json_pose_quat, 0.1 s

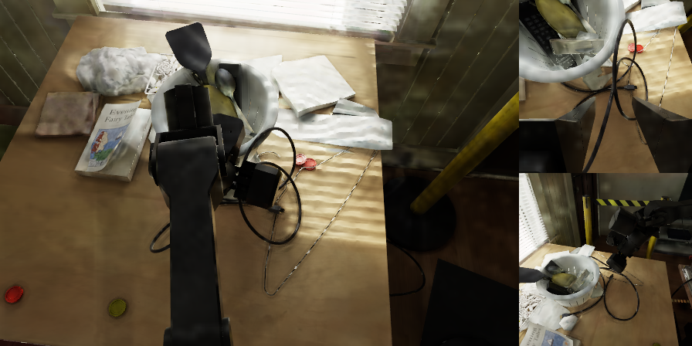R 456 87 205, 47 -11 -88, -21 -98 1, 42. Camera 152 2 765, 49 6 -87, 12 -99 0
{"arm": {"position": [0.456, 0.087, 0.205], "rotation": [0.033, 0.963, -0.102, 0.248], "gripper": 0.042}}

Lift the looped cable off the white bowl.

{"arm": {"position": [0.474, 0.081, 0.152], "rotation": [0.033, 0.963, -0.100, 0.247], "gripper": 0.043}}
